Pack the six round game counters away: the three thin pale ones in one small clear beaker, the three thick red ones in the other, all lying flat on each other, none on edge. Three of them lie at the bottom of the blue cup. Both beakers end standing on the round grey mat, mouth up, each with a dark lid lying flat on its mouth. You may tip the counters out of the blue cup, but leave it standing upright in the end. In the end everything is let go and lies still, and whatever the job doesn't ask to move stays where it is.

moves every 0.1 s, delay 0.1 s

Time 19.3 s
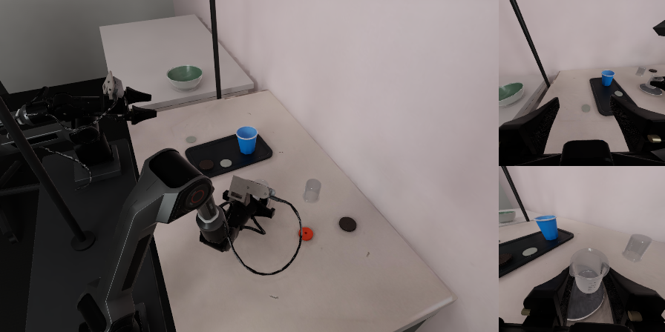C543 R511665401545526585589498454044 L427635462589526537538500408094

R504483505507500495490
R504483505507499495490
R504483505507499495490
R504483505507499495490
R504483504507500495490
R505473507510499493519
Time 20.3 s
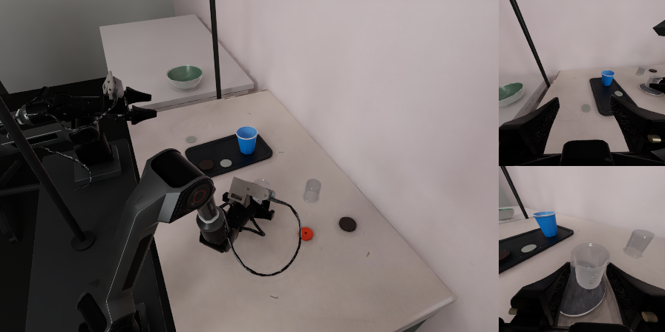C543 R511667400545528585589498454062 L427635462589526537538500408094

R506458509515499490500
R506458509514499490500
R506458509514499490500
R506461509514499491500
R506462509513499491500
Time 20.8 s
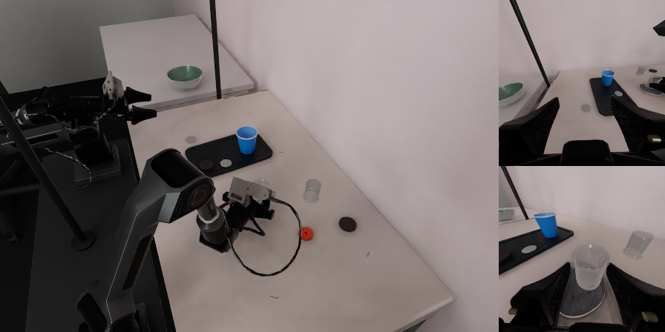C543 R511666401545527585589498454062 L427635462589526537538500408094

R506462508513499491500
R506462508513499491500
R506462508513499491500
R506462508513499491500
R506462508513499491500
R506462508513499491500
R505466507512499492500
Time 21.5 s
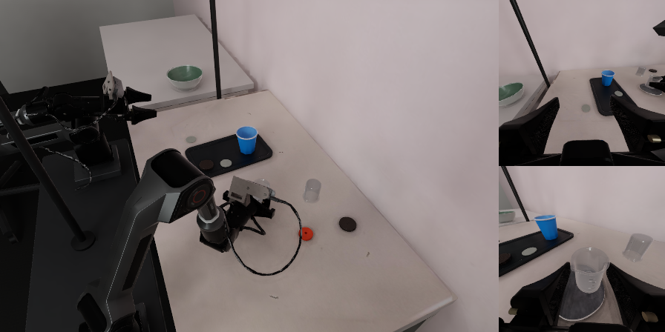C543 R512664401546524586588498453062 L427635462589526537538500408094

R503473505510499494500
R501478504508499495500
R501480503508499496500
R501481503508499496500
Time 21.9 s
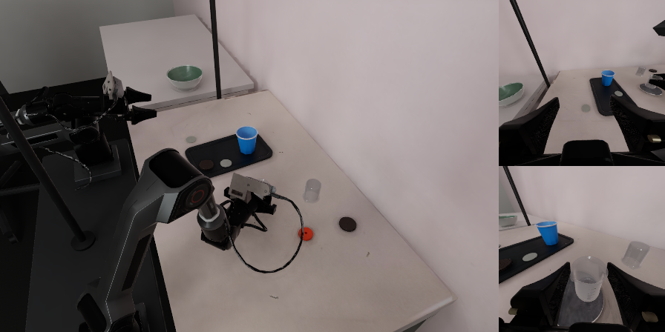C543 R512662402546521586589497454062 L427635462589526537538500408094

R501481503508500496500
R501481503508500496500
R501481503508500496500
R502481502508500496500
R502481502508500496500
R502481502508500496500
R502485502505500498507
R502488502503500499507
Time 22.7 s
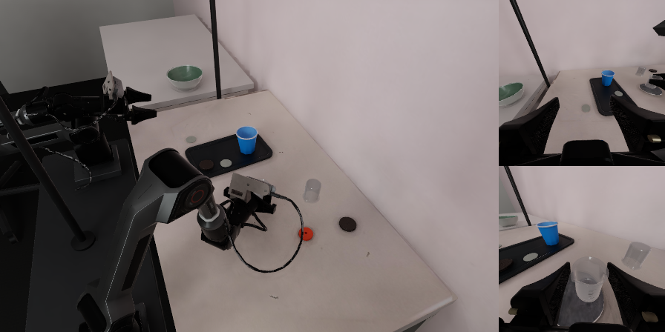C543 R512661402545521587589497454064 L427635462589526537538500408094

R502492501501500501500
R502499501499500502500
R501505500496500504500
R501507500495500505500
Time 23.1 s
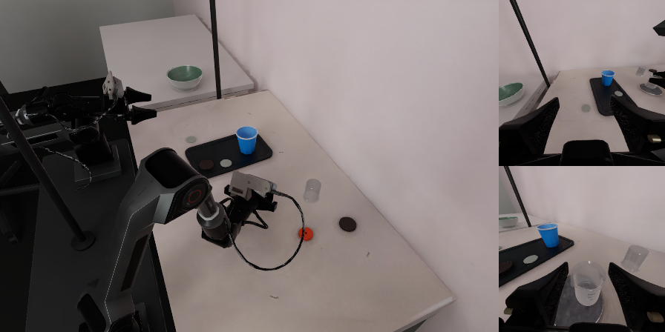C543 R513660403545522587589497454068 L427635462589526537538500408094

R501504500497500503500
hold
R500498501
R500497501
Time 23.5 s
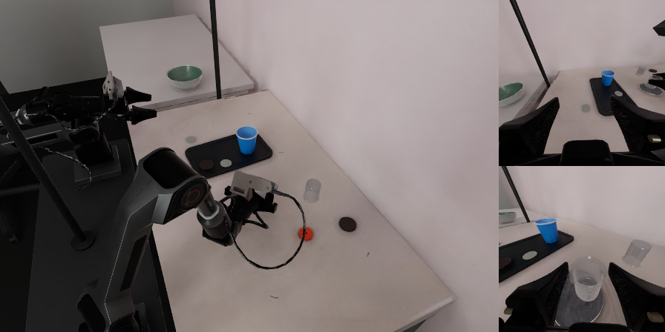C543 R513662402544527586589497455068 L427635462589526537538500408094

R501498500501500501462
R501498500501500501462
R501497501501500500476
R500498501501500500487
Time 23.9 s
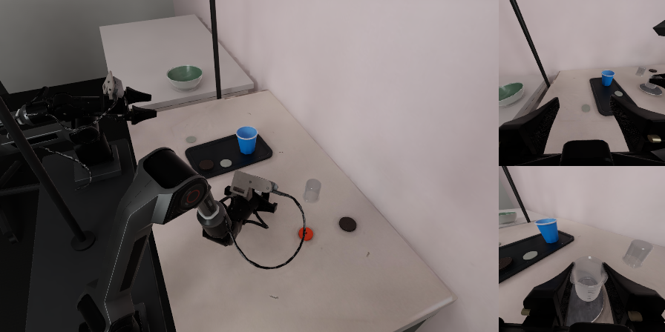C543 R512662403544527586589498455044 L427635462589526537538500408094

R501497501501500500487
R501497500501500500487
R501498500
R501498501
R501497501
R500497501
R500497501
R501497501
R501497500
R501497500
R501498501
R500497501
R501497501
R501497500
R501497500
R501497501
R500498501
R500497501
R501497501
R501498500
R501497500
R501497500
R501497501
R501497501
R500497501
R500497501
R501498500
R501502500
R501506500
R498505497
R497505493
R495506491
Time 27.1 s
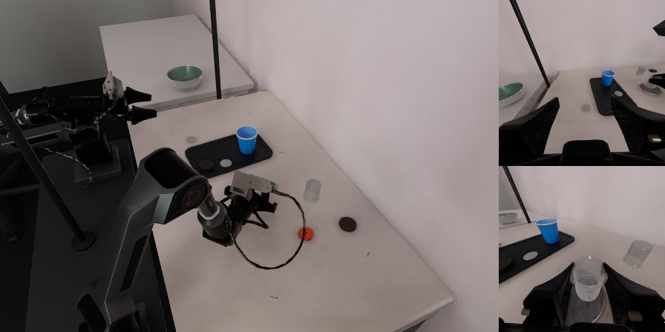C543 R512662402544526586589498455044 L427635462589526537538500408094

R494506489
R494506490
R494506490
R493506489
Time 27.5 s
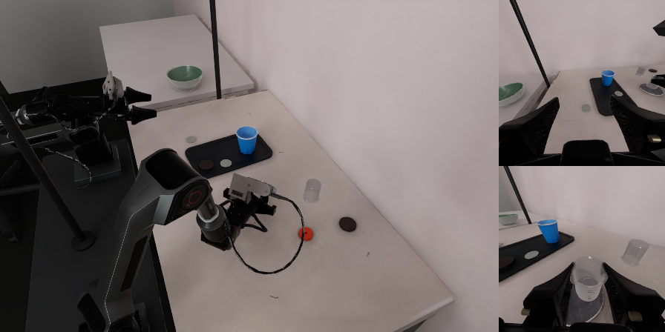C543 R512662401544524586589498455044 L427635462589526537538500408094

R493506489
R494506492
R495506495
R496506496
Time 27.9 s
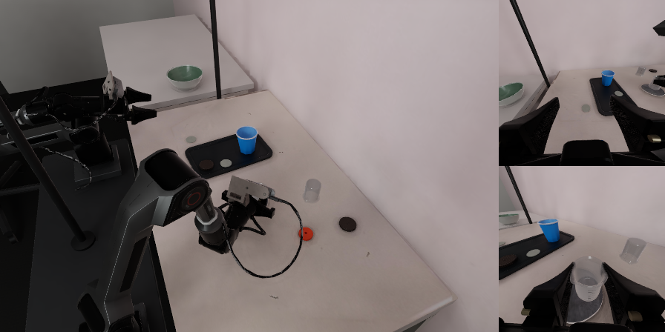C543 R511662399544524586589498455044 L427635462589526537538500408094

R496506496
R496506496
R496506496
R496506496
R497506496
R498505497
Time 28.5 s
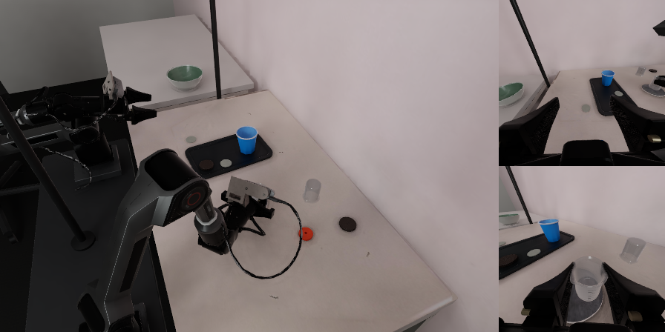C543 R510662398544524586589498455044 L427635462589526537538500408094

R498505498
R498505499
R498505499
R498505499
R498505499
R498505499
R499505499
R499505498
R499505499
R499505499
R499504499
R499505499
R499505499
R499504499
R499504499
R499505499
R497506495
R494506492
R495494492
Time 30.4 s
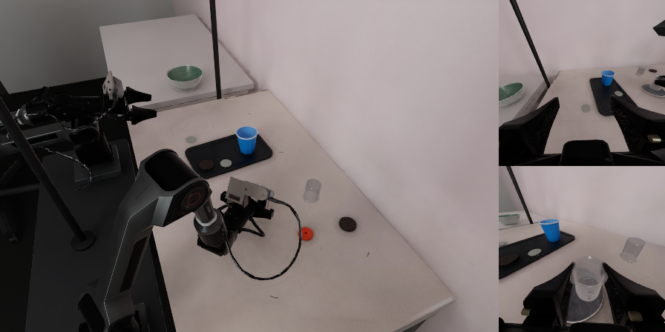C543 R510662398544524586589498455044 L427635462589526537538500408094

R497482495
R501475502
R506468509
R509473512503501500490
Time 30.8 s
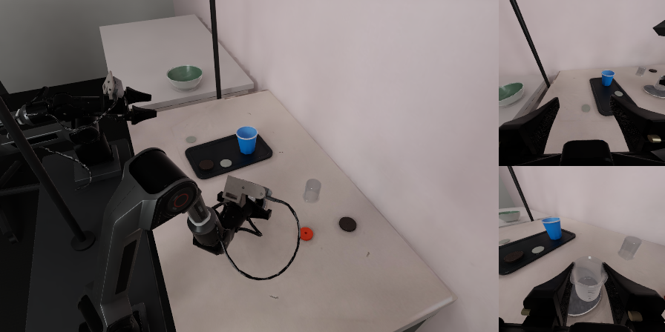C543 R508659395544529585589497455044 L427635462589526537538500408094

R509478515504500499490
R508482515504500499490
R507483515504500498490
R507483514504500498490
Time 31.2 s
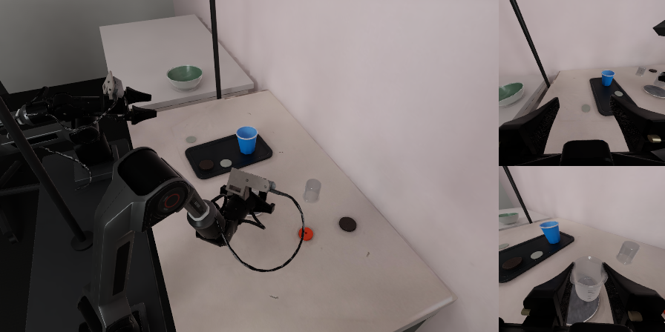C543 R510656398544530585589498454044 L427635462589526537538500408094

R508483514504500498490
R508484513504500498490
R506485510504500499490
R505486509504500499490
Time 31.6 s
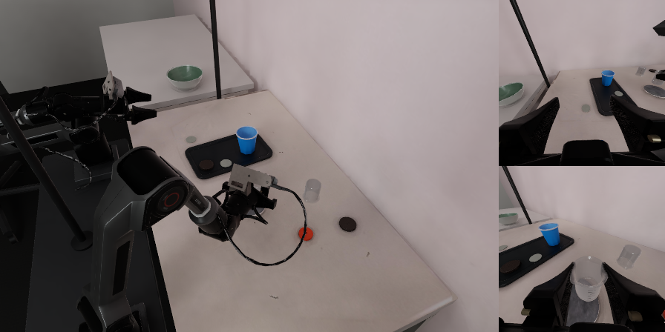C543 R512655399544530585589498454044 L427635462589526537538500408094

R504487508504500499490
R504486508504500498490
R503486508504500498490
R503486508504500498490
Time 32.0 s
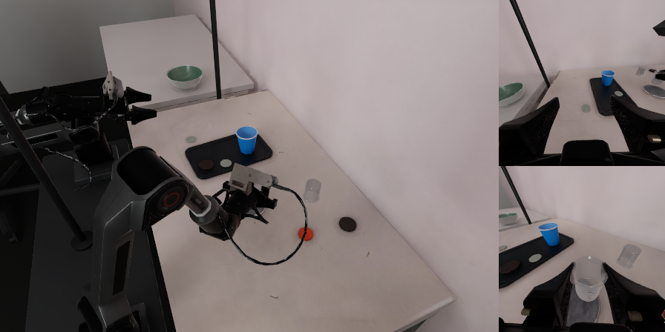C543 R512655399544530585589498454044 L427635462589526537538500408094

R504486508505500498490
R504486507505500498490
R504486507505500498490
R504486507505500498490
R504486507505500498490
R504486507505500498490
R504487506504500498490
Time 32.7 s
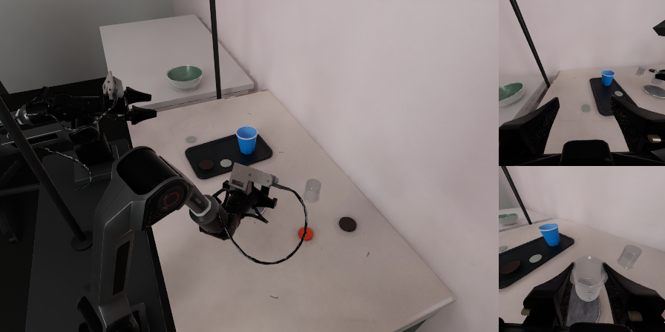C543 R512655400544529585589498454044 L427635462589526537538500408094

R502491505503500498490
R501494503
R500496502
R501497501
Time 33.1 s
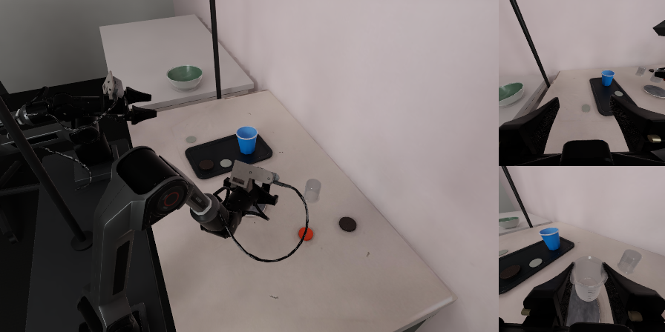C543 R512653401544527586589498455044 L427635462589526537538500408094

R501496501
R501497501
R501497501
R501497501
R501497501
R501497501
R501497501
R501497501
R501498501
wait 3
R500510500
R499518499501500499490
R498520499
R498520498
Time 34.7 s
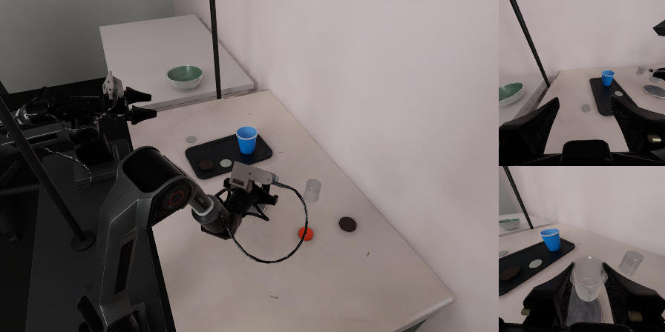C543 R512654402544524587589498455044 L427635462589526537538500408094

R498520497
R497520496
R497520496
R497517496
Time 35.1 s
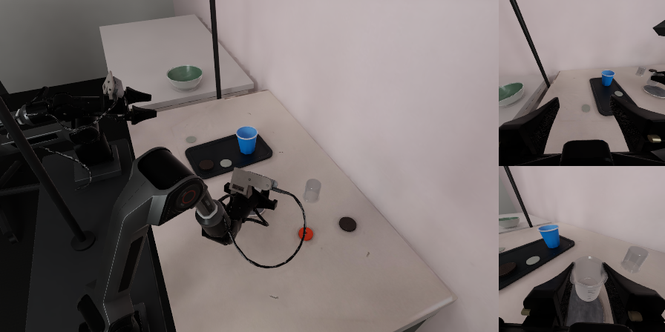C543 R512659402544523587589498455044 L427635462589526537538500408094

R497515495
R497515495
R496515495
R496516494
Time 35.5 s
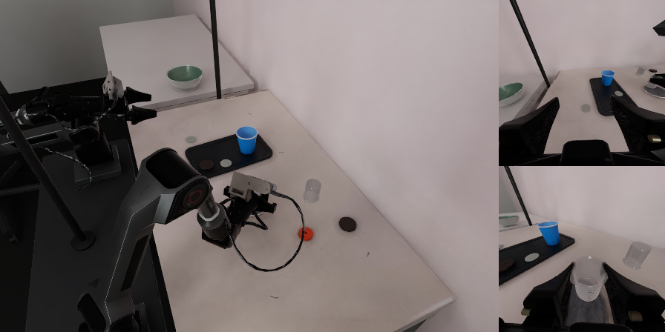C543 R512661402544523587589498455044 L427635462589526537538500408094

R497513494
R497513494497500502490
R497513494496500502490
R497513494496500502490
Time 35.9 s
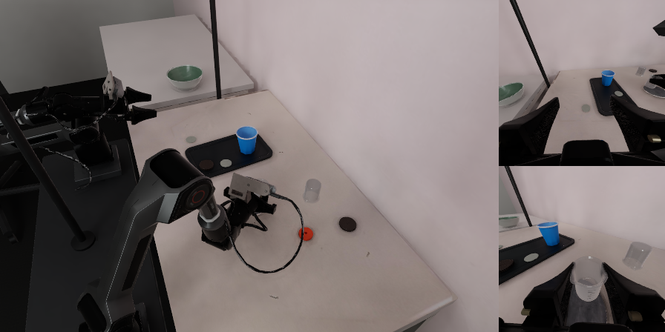C543 R512662402545521587589498455044 L427635462589526537538500408094

R497513494496500502490
R497513494496500502490
R497513494496500502490
R497513494496500502490
R497512494496500502490
R497512495497500503490
R497511496497500503490
R497511496497500503490
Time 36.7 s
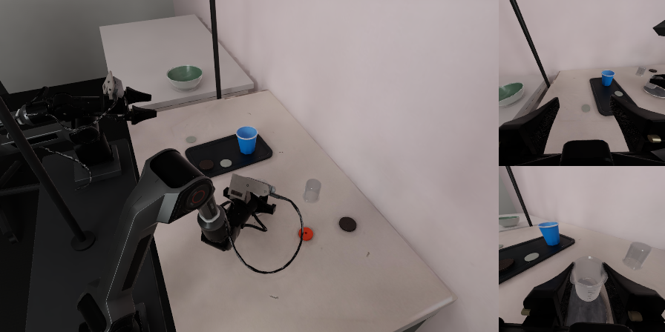C543 R512662402545521587589497455044 L427635462589526537538500408094

R497511496497500503490
R498508497498500502519
R499505498499500501519
R499504498499500501513
hold
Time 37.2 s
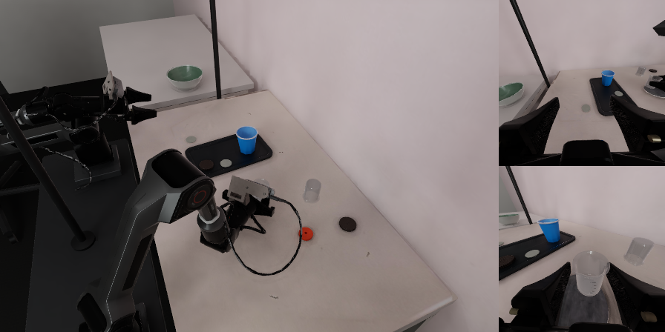C543 R511664402544523587589498455061 L427635462589526537538500408094

R502497500
R502497500
R502497500
R501497500
R501497500
R501497500
R501497500
R501497500
R501497500
R501497500
R501497500
R501498501
R500498501
R500498501
R500498501
R500498501
R500497501
R500498501
R500498501
R500498501
R500498501
R500498501
R500498501
R494493488
R487488476499500501500
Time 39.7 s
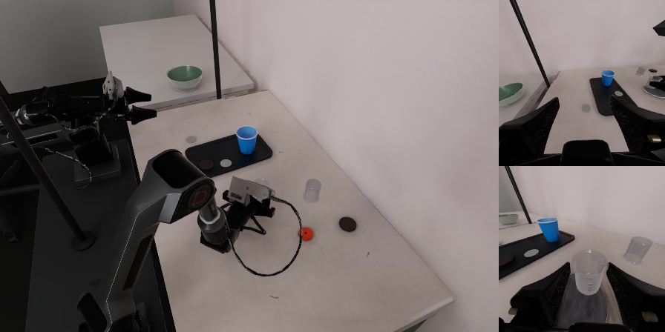C543 R511664401544523587589498455062 L427635462589526537538500408094

R485486472
R492474476
R499464480
R514461487
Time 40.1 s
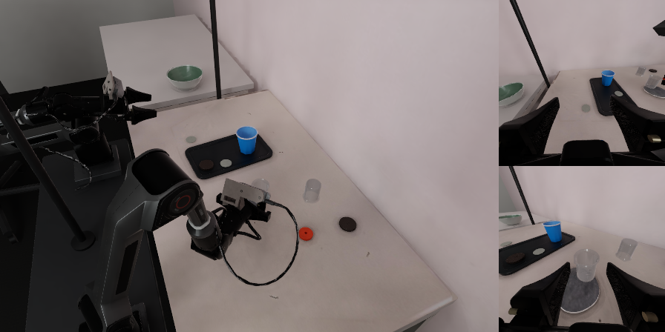C543 R508656393545523586589497455062 L427635462589526537538500408094

R525466493
R536480497498501503506
R542489499498501504506
R539497499499501504500
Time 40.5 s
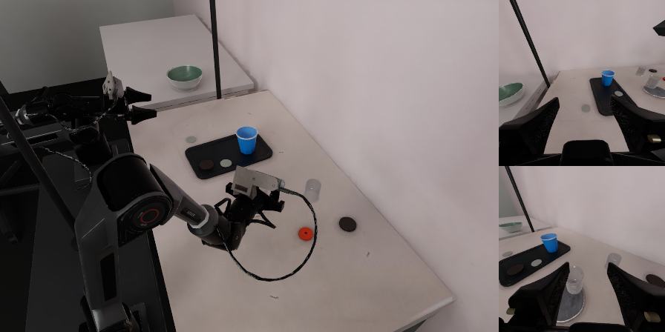C543 R518644391544522587589497455067 L427635462589526537538500408094

R540502499499501504500
R542506500498502505500
R540506499498503505500
R537516499499503504500
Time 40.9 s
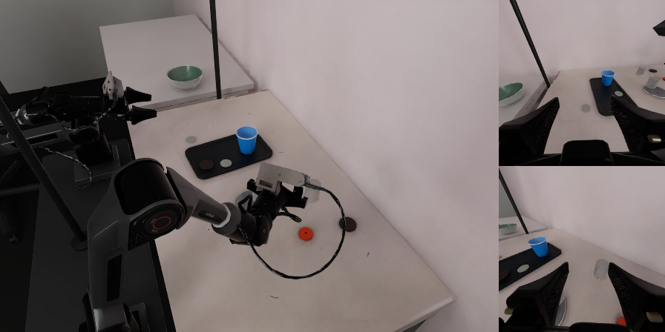C543 R531642391543524587590498456067 L427635462589526537538500408094

R531525499499502504500
R527527499499502503500
R520523503500502502500
R515517505501502501500
